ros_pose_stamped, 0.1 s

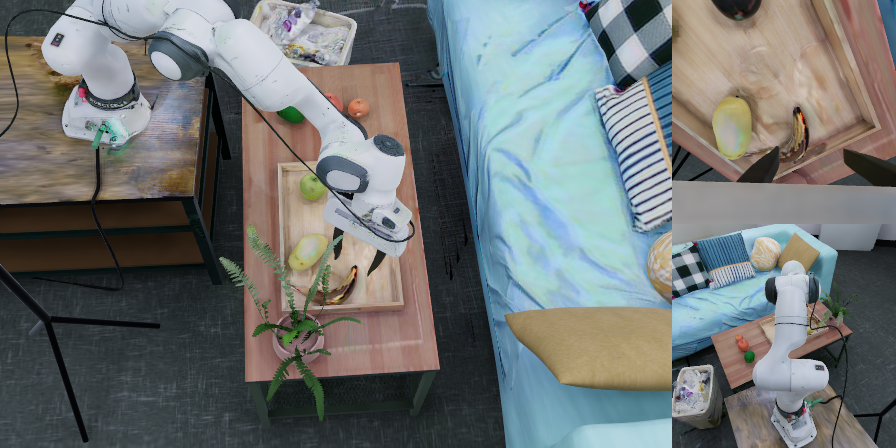R 582 -421 98, -19 -37 -91, 85 -53 4, 80. Camera 529 -1137 1685, 1 46 -89, 100 -1 0
pose: {position: {x: 0.5822, y: -0.4210, z: 0.0979}, orientation: {x: 0.858, y: 0.469, z: -0.173, w: 0.119}}
gripper: {position: 0.0795}

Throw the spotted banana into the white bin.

pose: {position: {x: 0.5803, y: -0.4251, z: 0.0878}, orientation: {x: 0.861, y: 0.463, z: -0.172, w: 0.120}}
gripper: {position: 0.0574}
